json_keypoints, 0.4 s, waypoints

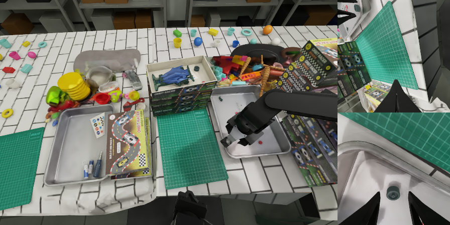R 426 -222 23, 1 1 -100, 82 57 1, 43. L 233 -27 84, 64 -18 -74, -71 21 -67, 0. Base. Camera 218 24 567, 50 1 -86, 0 -100 -1
{"right": {"points": [424.8, -222.8, 143.1, 400.2, -239.8, 22.7, 452.0, -203.5, 23.6]}, "left": {"points": [155.7, -5.6, 173.4, 225.6, -25.3, 77.3, 239.9, -29.6, 90.6]}, "base": [0.0, 0.0, 0.000]}

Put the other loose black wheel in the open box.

{"right": {"points": [425.8, -222.7, 138.4, 400.8, -239.8, 17.9, 453.4, -203.4, 18.8]}, "left": {"points": [155.6, -5.6, 173.3, 225.4, -25.3, 77.2, 239.7, -29.6, 90.5]}}
